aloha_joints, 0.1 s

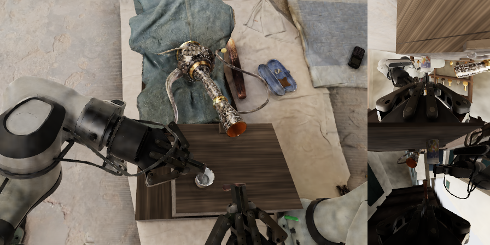R joints 49 -58 77 -153 -53 100 -59, 45 -128 472, 94 13 32, -15 99 3, 7. L joints 10 -53 -64 -154 -132 87 -68, 102 -78 393, -36 -92 -14, 93 -36 -4, 6. Camera -1 -2 885, 37 -10 -92, -4 -100 9
[0.175, -0.918, -1.123, -2.692, -2.307, 1.525, -1.194, 0.07, 0.851, -1.005, 1.339, -2.674, -0.927, 1.751, -1.029, 0.08]

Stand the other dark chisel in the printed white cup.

[0.175, -0.918, -1.123, -2.692, -2.307, 1.525, -1.194, 0.00, 0.855, -0.985, 1.328, -2.665, -0.933, 1.750, -1.022, 0.00]
